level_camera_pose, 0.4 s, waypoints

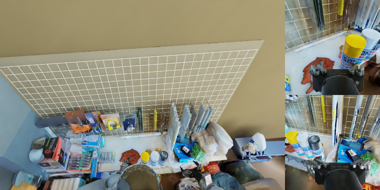R 275 1085 384, -29 56 77, 93 -1 36, 104. L -91 1167 442, 34 64 69, 89 2 -46, 86. Camera 1283, -2 71 70, 100 3 0
R569771346471556577593499536104 L477792361534564569589502454086

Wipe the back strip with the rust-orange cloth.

L471793363516571569598499478086
